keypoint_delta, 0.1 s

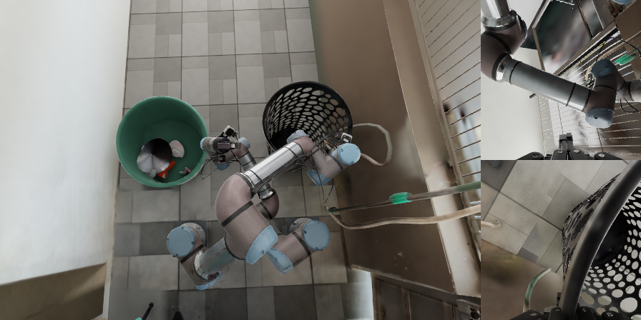R 427 1208 325, 13 96 23, -57 -11 81, 8. L -11 1134 355, 56 -78 -27, 83 52 22, 0. Camera 1731, 0 97 25, 100 0 0

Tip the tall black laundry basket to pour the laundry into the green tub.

R500497500522505467477495532 L499500499535521511469479493
